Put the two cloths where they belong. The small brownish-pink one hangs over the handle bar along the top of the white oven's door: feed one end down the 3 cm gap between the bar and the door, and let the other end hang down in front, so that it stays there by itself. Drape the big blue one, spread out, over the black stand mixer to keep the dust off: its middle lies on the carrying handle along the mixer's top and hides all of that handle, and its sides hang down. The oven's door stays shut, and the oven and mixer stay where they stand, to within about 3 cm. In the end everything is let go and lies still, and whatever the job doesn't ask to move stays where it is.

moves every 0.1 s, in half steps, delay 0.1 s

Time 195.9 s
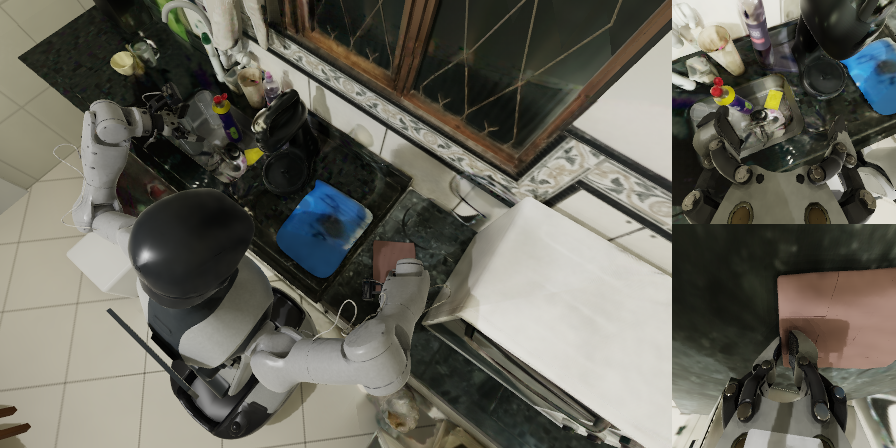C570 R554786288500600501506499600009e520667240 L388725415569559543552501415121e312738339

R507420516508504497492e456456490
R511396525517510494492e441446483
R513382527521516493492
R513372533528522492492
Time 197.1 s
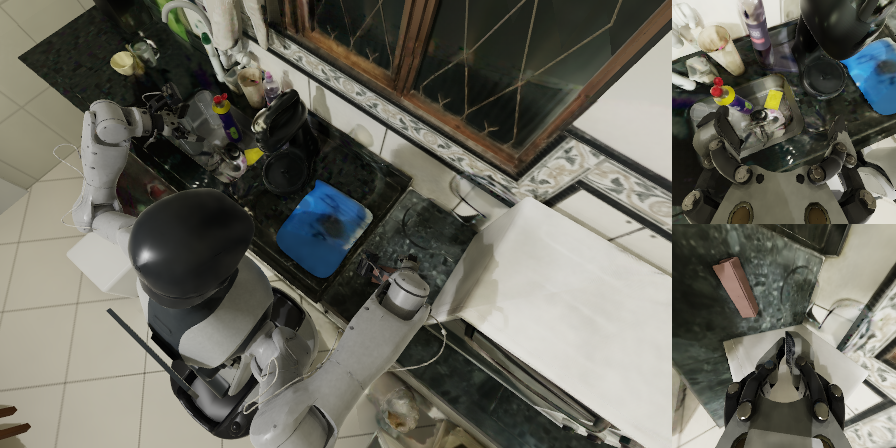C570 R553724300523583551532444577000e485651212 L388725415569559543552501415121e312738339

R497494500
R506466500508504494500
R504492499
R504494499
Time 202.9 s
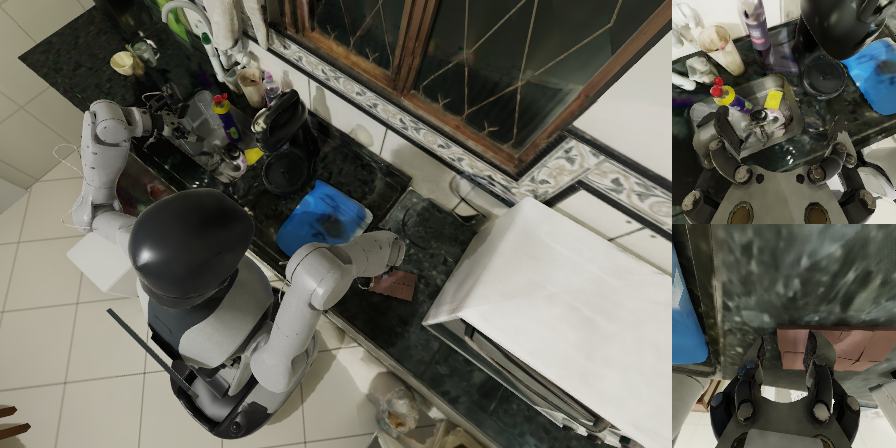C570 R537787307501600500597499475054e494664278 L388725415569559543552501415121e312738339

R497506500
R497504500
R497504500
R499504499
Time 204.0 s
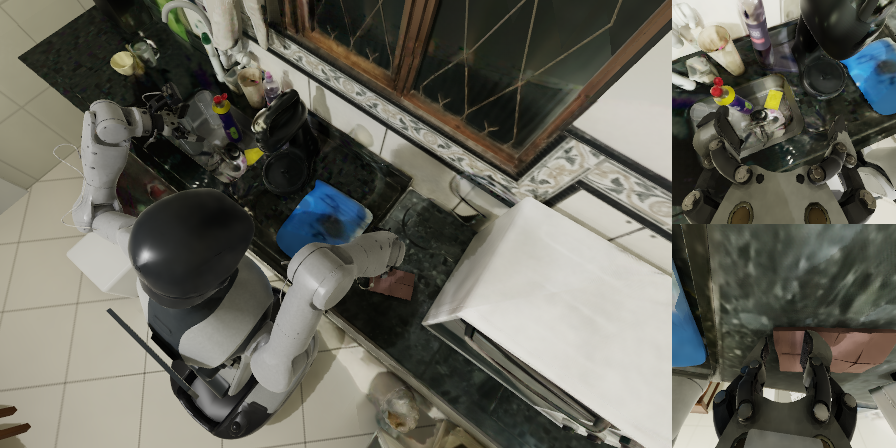C570 R537787307502600500597498475031e494664278 L388725415569559543552501415121e312738339

R496502499500500503470
R496502499499500501470
R496502499499500501471
R499502499500500500473
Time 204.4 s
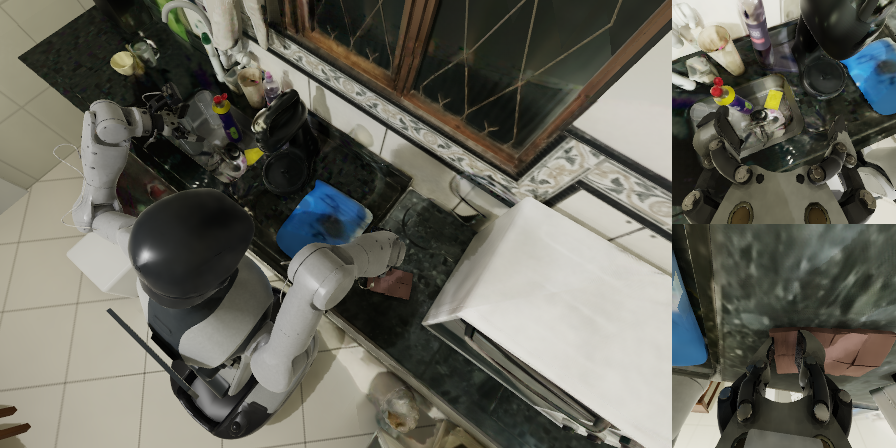C570 R537787307500600500597500475025e494664278 L388725415569559543552501415121e312738339

R500502497500502500476
R499502496500502500478
R499502496499500501480
R500502494497500500481
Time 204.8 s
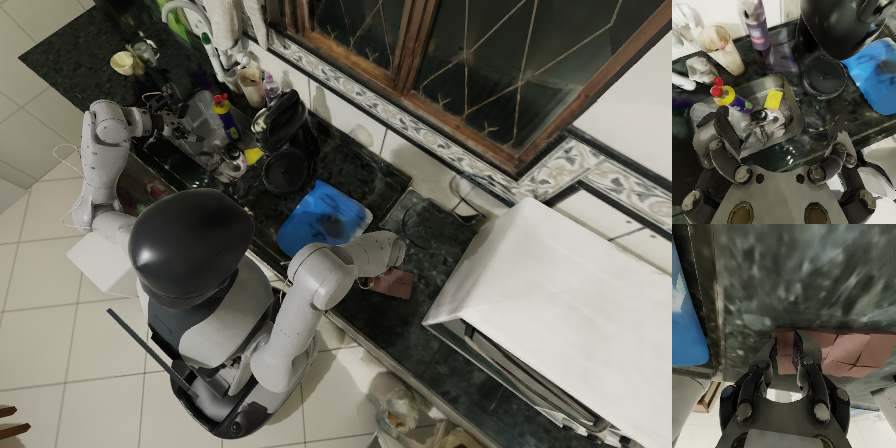C570 R536787308500600500597500475019e494664278 L388725415569559543552501415121e312738339

R501502496499500499481
R501502496500500500483
R500502494500502500484
R500502494497502500485
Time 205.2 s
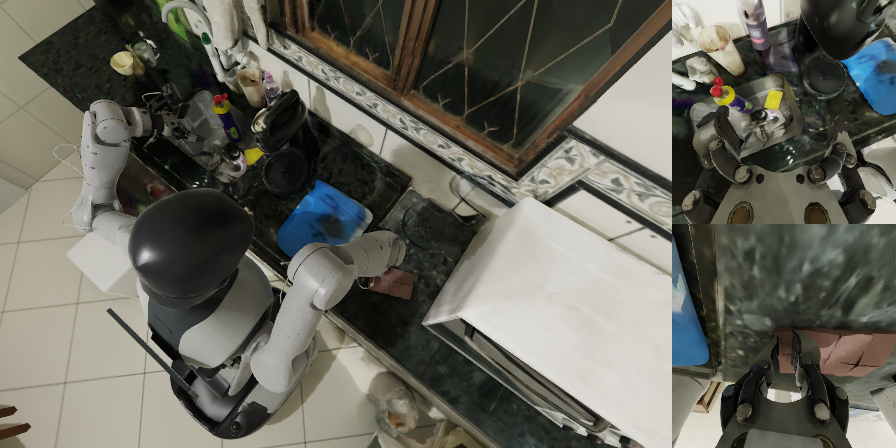C570 R536787308500600501597500475011e494664278 L388725415569559543552501415121e312738339

R500502494497500500490
R501502496500500500491
R500500497500500500491
R500500497500500500491
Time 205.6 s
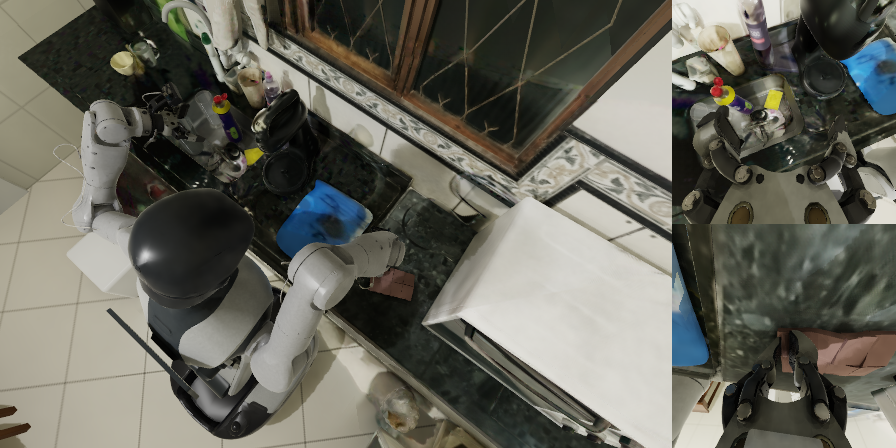C570 R536788307500600500597500475009e494664278 L388725415569559543552501415121e312738339

hold
hold
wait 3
R499498493499502501491
R496496490499504501491
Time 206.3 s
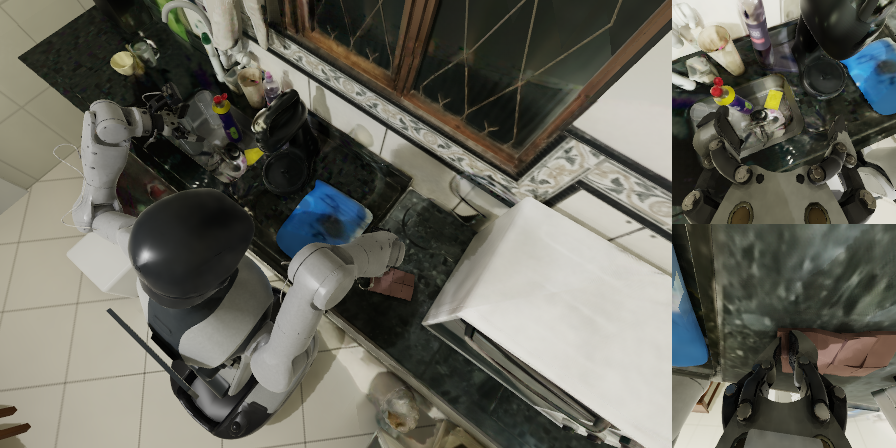C570 R536788307500600500597500475009e494664278 L388725415569559543552501415121e312738339

R490496473499510499491
R486494460499516499491
R480494443499522501491e494476469
R477496435500526500491e496474465
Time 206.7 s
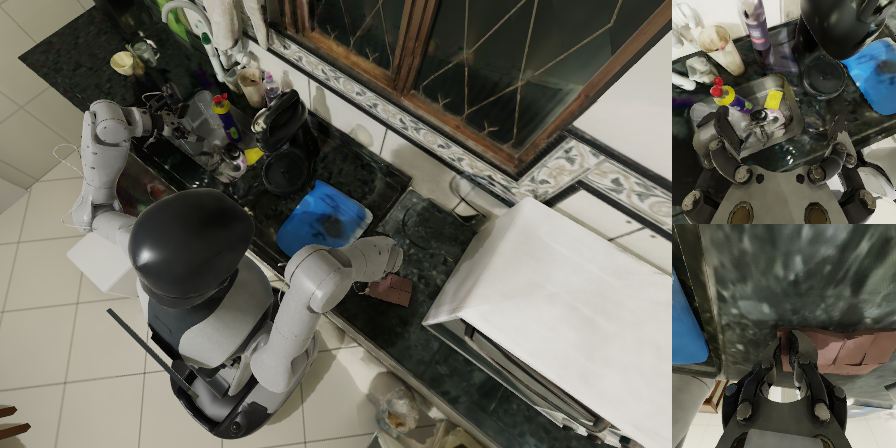C570 R534787300500600500594500466009e493661275 L388725415569559543552501415121e312738339

R480496429500528500491
R483496426499526501492
R492498426499524501492
R496498428500520500491
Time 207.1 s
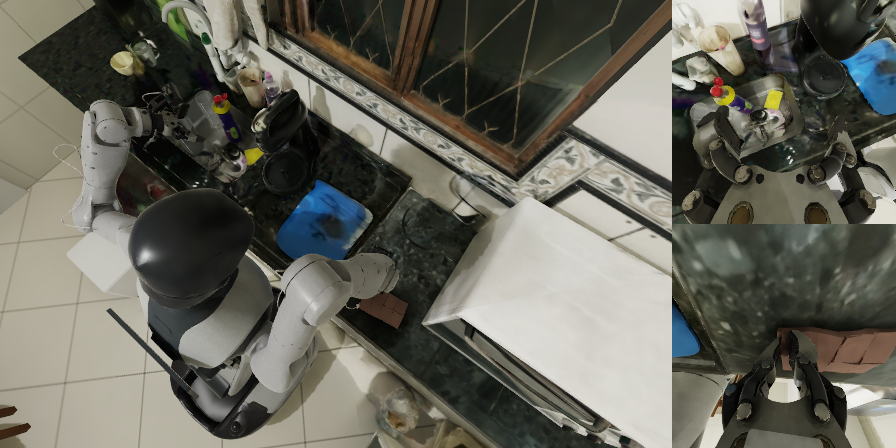C570 R530787287500600500587500450009e492657269 L388725415569559543552501415121e312738339

R499498428500518500492
R501498428500516500492
R501498434500512500492
R499498439499510501492
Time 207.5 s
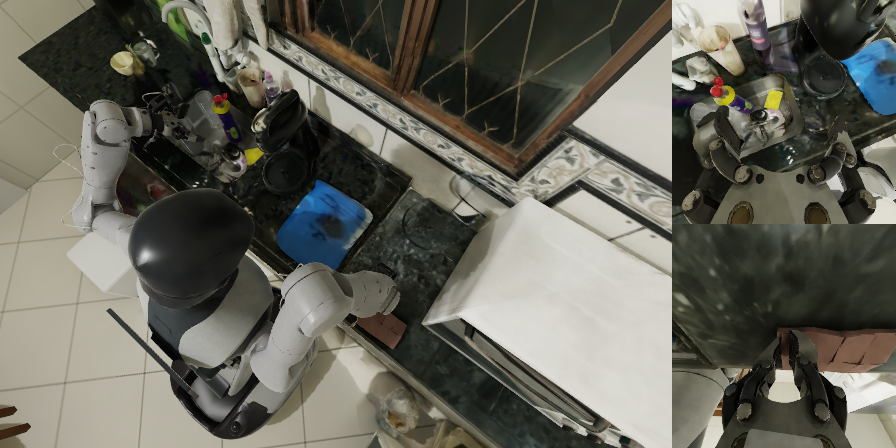C570 R531787273500600500581500442009e493655265 L388725415569559543552501415121e312738339

R496498448499506501492
R494498452
R494498452e504490470
R496498453e506490469
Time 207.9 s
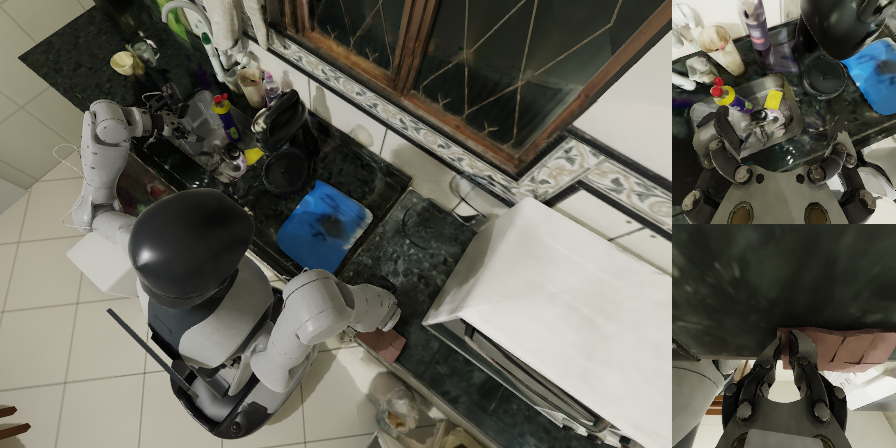C570 R529787263500600499580500440009e493654261 L388725415569559543552501415121e312738339

R496498459
R496498462
R496498473
R497498483
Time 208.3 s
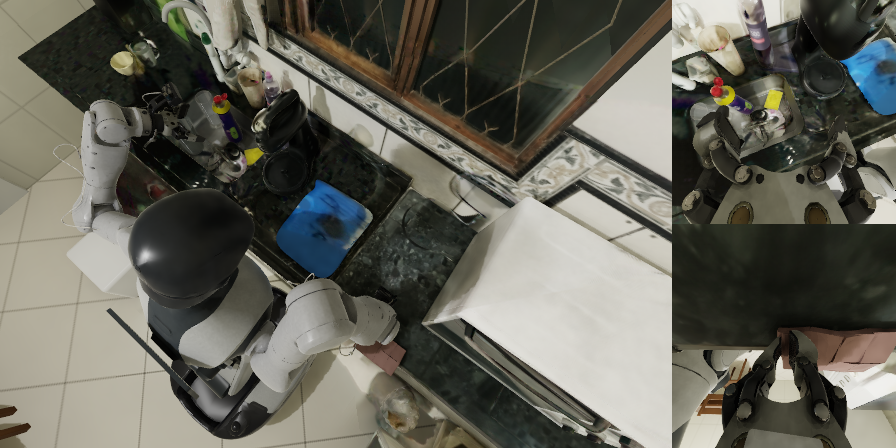C570 R528787256500600499580500440009e494653257 L388725415569559543552501415121e312738339

R500498492
R503498497
hold
R501496501
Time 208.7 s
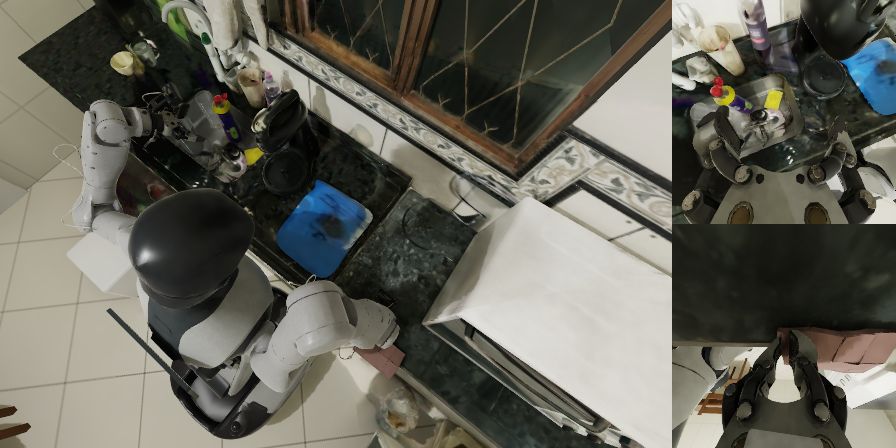C570 R528787255499600499580500440009e494653257 L388725415569559543552501415121e312738339

R501496501
R503498500
hold
hold
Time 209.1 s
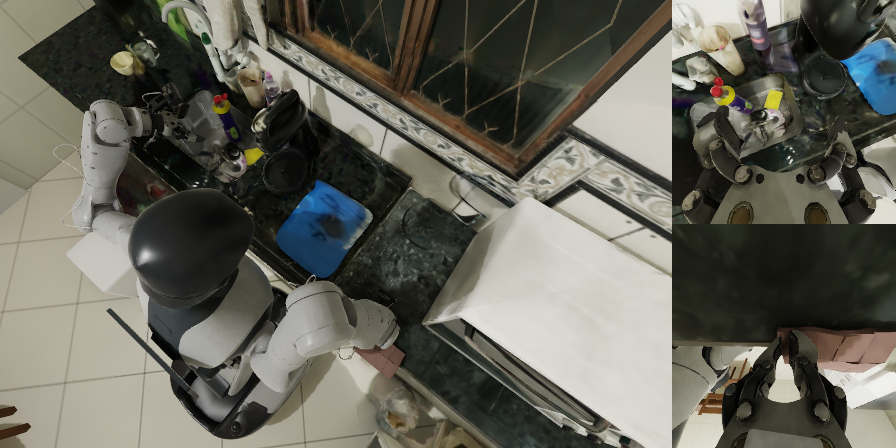C570 R528787255499600499580500439009e494652256 L388725415569559543552501415121e312738339

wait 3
R501500496
R501500490
R500500486
R499500484
R497502486
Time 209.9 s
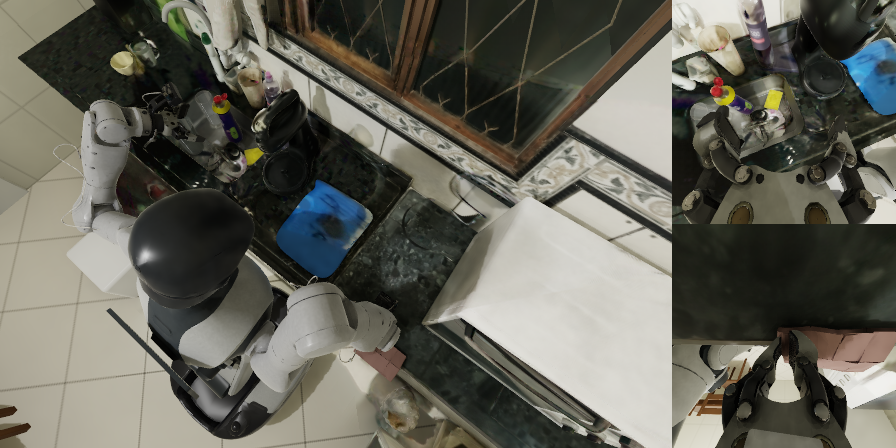C570 R529787252500600499580500440009e495652256 L388725415569559543552501415121e312738339

R497502489
R497502492
R496502496
R496500499
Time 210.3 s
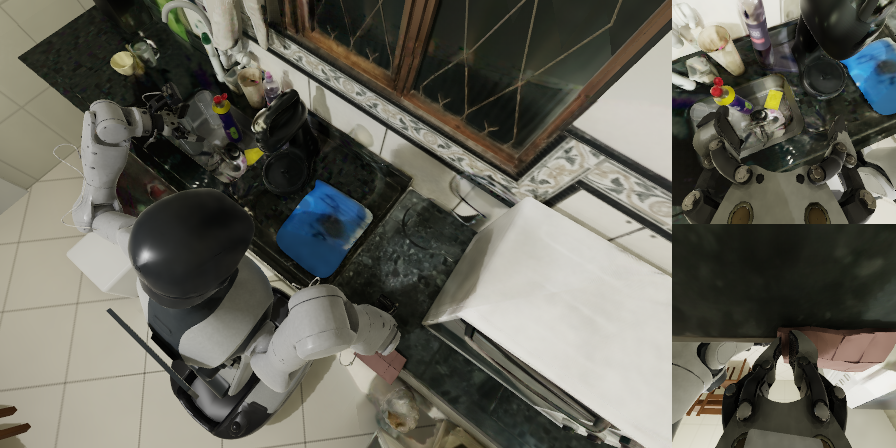C570 R529787251500600499580500439009e495652255 L388725415569559543552501415121e312738339

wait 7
R500498503
R501496504
R504492516
R507488527
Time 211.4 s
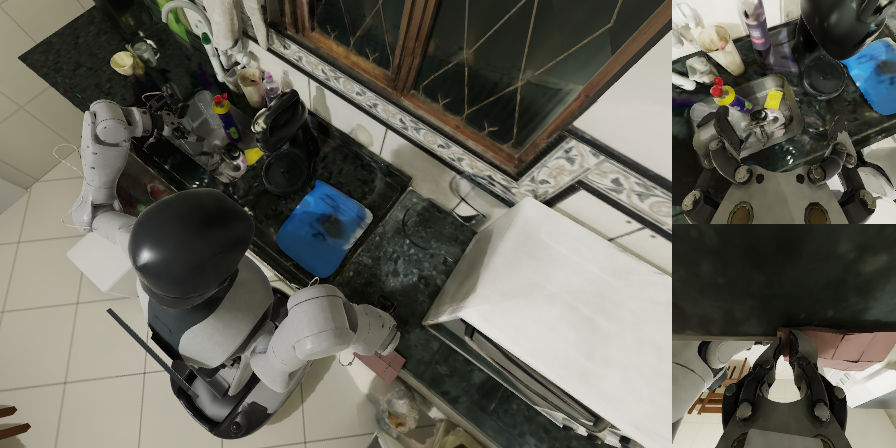C570 R528787252499600499579500439009e494652256 L388725415569559543552501415121e312738339

R510488544
R513492555
R514494565
R514496568
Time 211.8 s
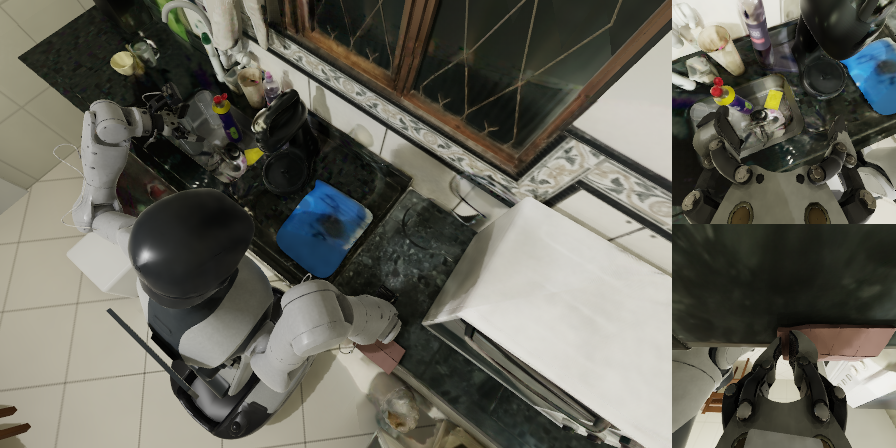C570 R529785261499600499579501439009e492652258 L388725415569559543552501415121e312738339

R514496571500496497492
R514496571499494496492
R516492572499492496492e501506516
R517490574499490496492e503508514
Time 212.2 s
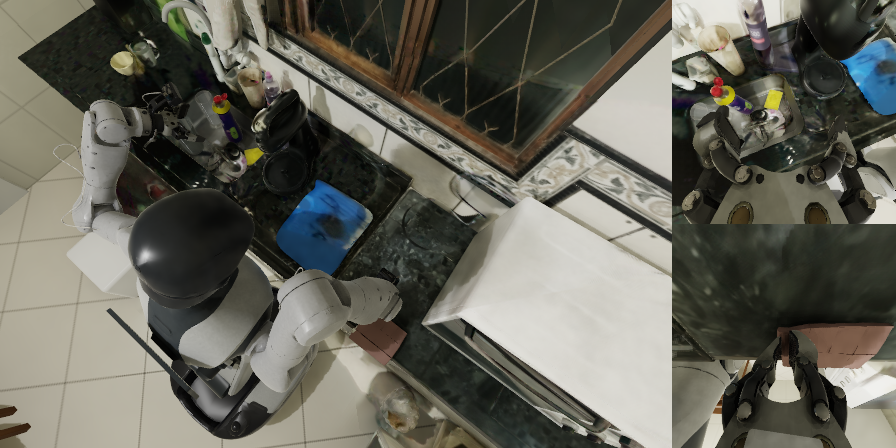C570 R531784273500600498580499441009e491653262 L388725415569559543552501415121e312738339

R517486574499488496492
R517484568497486494492
R523474559499484493492
R524468552497484492492
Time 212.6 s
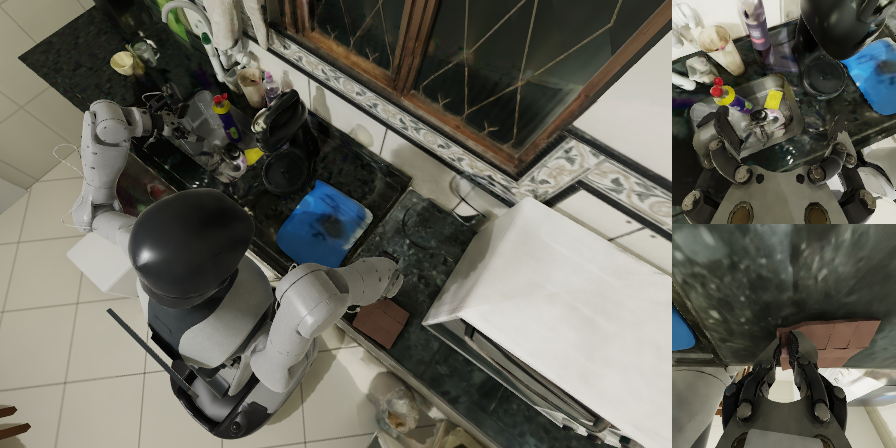C570 R534780287503600497586495449009e490654266 L388725415569559543552501415121e312738339

R525464542497484492492
R524462538497484492492
R521470527499488493492
R516480521500492494492
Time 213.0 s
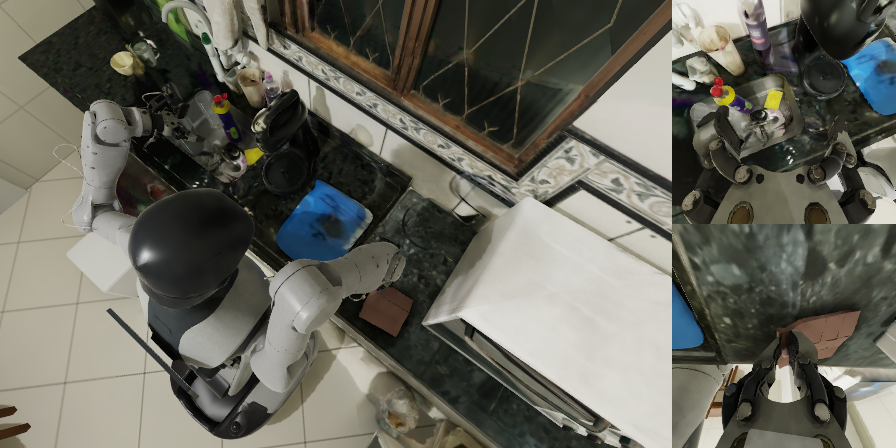C570 R539774294509599495590490458009e487654267 L388725415569559543552501415121e312738339

R507490510
R504496507e507498493
R501498504e507498493
R501498504
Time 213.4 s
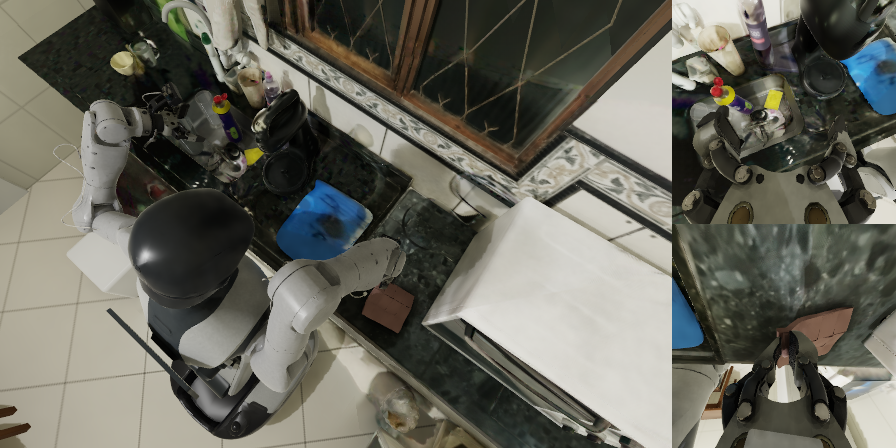C570 R539773295510599495591489459009e487654267 L388725415569559543552501415121e312738339

R501498504
R503498503
hold
hold
hold
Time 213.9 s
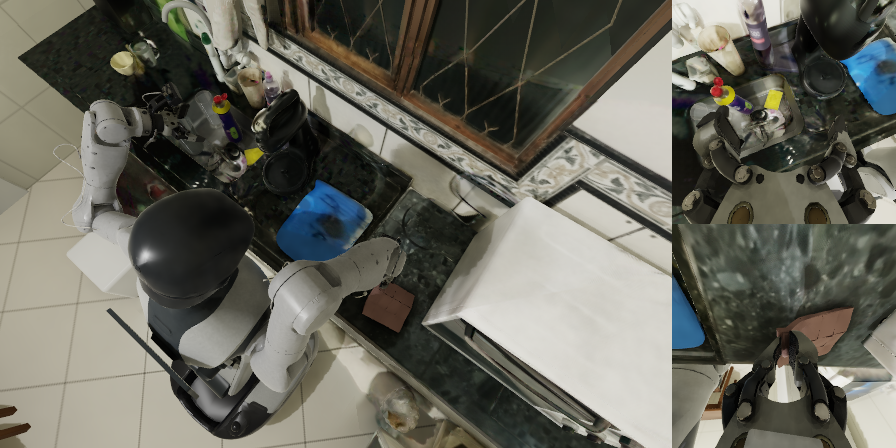C570 R540772295510599495591489459009e488654267 L388725415569559543552501415121e312738339

hold
R500506506501500501492
R500514511501502504492
R499530524503504506492
R497542531501504507492
R496544533503504508492
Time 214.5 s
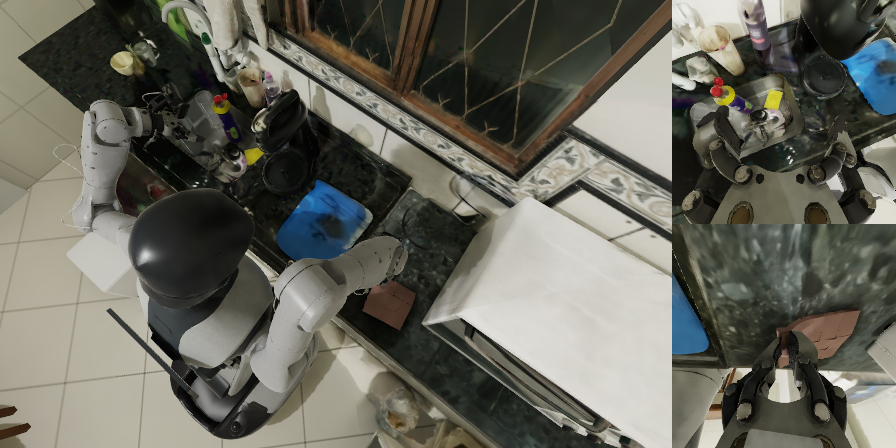C570 R540777299507600497590492457009e491657269 L388725415569559543552501415121e312738339

R497542531503506508492
R496538530503506508492
R496534530503506508492
R496528521503504506492
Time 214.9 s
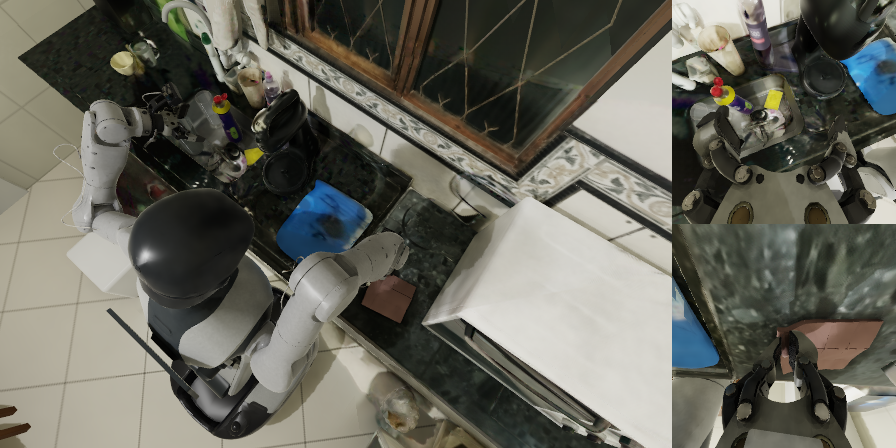C570 R539783306502600499589498453009e497661273 L388725415569559543552501415121e312738339

R497524517
R499518510
R499514507
R499508501
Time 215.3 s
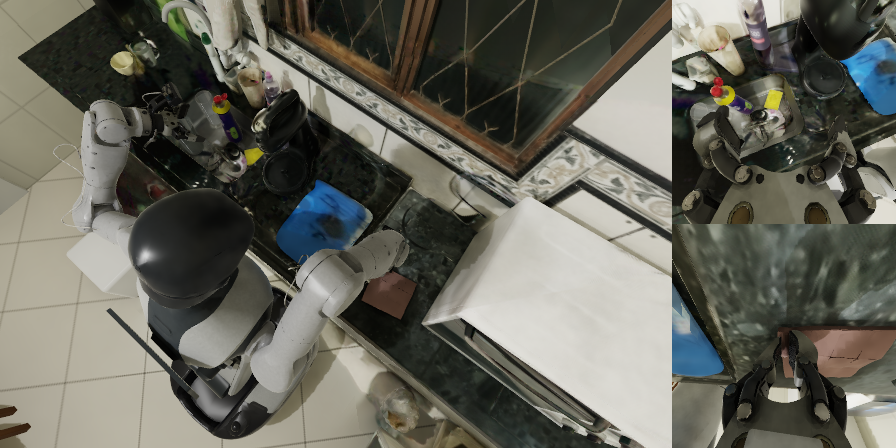C570 R539787308501600500588499453009e499664275 L388725415569559543552501415121e312738339

R497504500
R497504500
R497504500
R497504500
